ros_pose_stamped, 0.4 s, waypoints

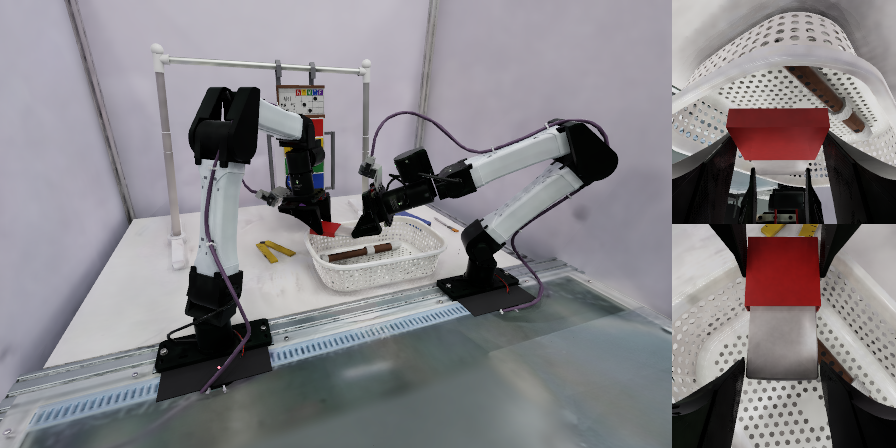R 163 -52 129, 54 73 -42, 80 -60 -1, 56. L 224 30 121, -10 -10 -99, 81 -59 -2, 63. Camera -499 243 456, 86 -30 -40, -33 -94 0
right_pose: {position: {x: 0.1635, y: -0.0516, z: 0.1286}, orientation: {x: -0.755, y: -0.373, z: -0.479, w: 0.246}}
right_gripper: {position: 0.0560}
left_pose: {position: {x: 0.2240, y: 0.0305, z: 0.1207}, orientation: {x: 0.889, y: 0.452, z: -0.065, w: 0.022}}
left_gripper: {position: 0.0627}

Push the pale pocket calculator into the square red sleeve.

right_pose: {position: {x: 0.1779, y: -0.0295, z: 0.1328}, orientation: {x: -0.750, y: -0.372, z: -0.485, w: 0.252}}
right_gripper: {position: 0.0155}
left_pose: {position: {x: 0.2195, y: 0.0256, z: 0.1242}, orientation: {x: 0.888, y: 0.452, z: -0.081, w: 0.026}}
left_gripper: {position: 0.0219}
